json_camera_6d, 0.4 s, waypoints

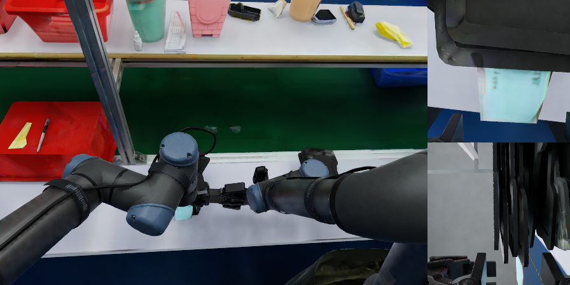R -4 161 850, -100 -3 -1, -3 59 80, 43. L -86 195 799, -6 59 80, 98 -13 17, 77. Camera 904, 6 -59 -81
{"right": {"position": [-0.004, 0.161, 0.850], "rotation": [0.019, -0.804, 0.594, -0.030, 0.594, 0.804], "gripper": 0.043}, "left": {"position": [-0.086, 0.195, 0.799], "rotation": [-0.211, -0.795, 0.569, 0.976, -0.133, 0.175], "gripper": 0.077}}

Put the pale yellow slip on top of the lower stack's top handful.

{"right": {"position": [0.010, 0.160, 0.850], "rotation": [0.018, -0.801, 0.598, -0.025, 0.597, 0.802], "gripper": 0.043}, "left": {"position": [-0.085, 0.185, 0.779], "rotation": [-0.212, -0.798, 0.564, 0.975, -0.135, 0.175], "gripper": 0.075}}
